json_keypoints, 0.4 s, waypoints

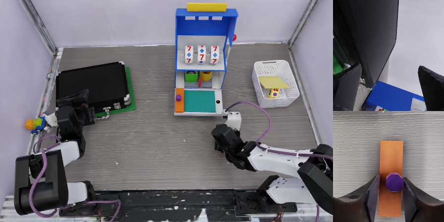R 237 -190 24, 75 -4 -66, -4 -100 1, 32. L 365 333 122, 91 18 -37, 36 7 93, 84. Camera -168 15 970, 49 1 -87, -1 -100 -2
{"right": {"points": [146.5, -185.8, 103.0, 237.9, -164.1, 23.9, 235.9, -216.5, 24.6]}, "left": {"points": [255.3, 311.0, 166.0, 383.7, 336.1, 170.4, 346.0, 329.1, 73.4]}}

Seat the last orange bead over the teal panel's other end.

{"right": {"points": [149.4, -185.1, 180.7, 239.3, -169.4, 100.1, 238.1, -210.7, 101.3]}, "left": {"points": [255.3, 311.0, 165.9, 383.8, 336.1, 170.9, 345.9, 329.1, 72.9]}}
